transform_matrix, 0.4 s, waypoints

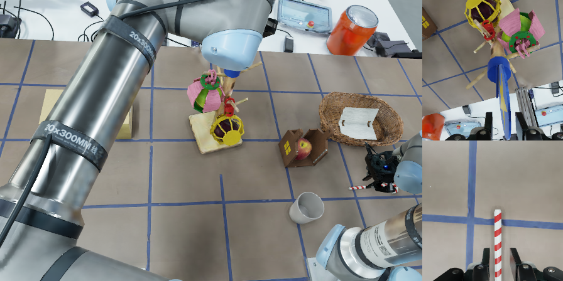R 353 -516 51, 0 0 -100, 100 7 0, 25. L 554 19 491, 47 -17 -87, 33 94 0, 27. Camera 1 199 954, 49 -16 -86, -8 -99 14
right matrix: -0.065 0.998 0.001 0.353 0.998 0.065 0.004 -0.516 0.004 0.001 -1.000 0.051; gripper: 0.025
left matrix: -0.818 0.335 0.469 0.554 0.288 0.942 -0.171 0.019 -0.499 -0.004 -0.867 0.491; gripper: 0.027

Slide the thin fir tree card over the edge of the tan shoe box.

right matrix: -0.065 0.998 0.001 0.353 0.998 0.065 0.003 -0.517 0.003 0.001 -1.000 0.051; gripper: 0.026
left matrix: -0.898 0.261 0.355 0.569 0.213 0.962 -0.170 0.101 -0.386 -0.077 -0.919 0.500
